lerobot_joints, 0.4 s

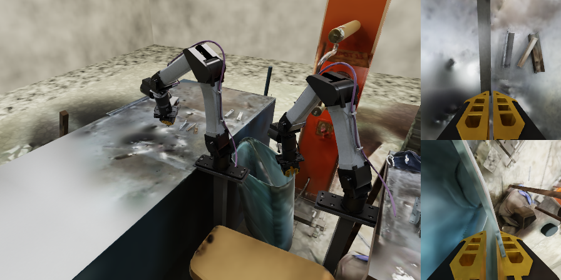R joints 55 120 58 -34 9 24, 192 -3 687, 7 -17 -98, 52 -84 18, 11. L joints 80 97 63 -44 21 63, 118 550 832, 38 12 -92, 25 -97 -2, 2. Camera -755 -122 1413, 75 40 -53, 47 -88 0
{"right_j1.pos": 54.9, "right_j2.pos": 119.6, "right_j3.pos": 58.1, "right_j4.pos": -33.8, "right_j5.pos": 9.0, "right_j6.pos": 23.6, "right_grip.pos": 12, "left_j1.pos": 79.5, "left_j2.pos": 97.2, "left_j3.pos": 63.1, "left_j4.pos": -44.4, "left_j5.pos": 20.7, "left_j6.pos": 63.1, "left_grip.pos": 2}

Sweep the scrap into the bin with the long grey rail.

{"right_j1.pos": 55.0, "right_j2.pos": 119.2, "right_j3.pos": 57.9, "right_j4.pos": -32.7, "right_j5.pos": 8.6, "right_j6.pos": 23.9, "right_grip.pos": 0, "left_j1.pos": 77.4, "left_j2.pos": 101.6, "left_j3.pos": 59.7, "left_j4.pos": -40.6, "left_j5.pos": 10.4, "left_j6.pos": 63.9, "left_grip.pos": 0}
